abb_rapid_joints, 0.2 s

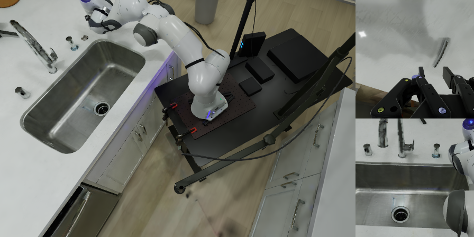R joints -63 56 -6 -61 -23 144 47, 308 -833 286, -9 -54 -84, 99 -14 -1, 38. Camera 414 448 1230, -21 -38 -90, -88 48 0
MoveAbsJ [-63.4,55.5,-5.8,-61.2,-22.6,143.8,47.2], vmax, fine, tool0;
g_MoveTo 38.5;

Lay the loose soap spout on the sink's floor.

MoveAbsJ [-63.7,64.6,-5.6,-49.6,-21.8,142.5,46.9], vmax, fine, tool0;
g_MoveTo 38.9;
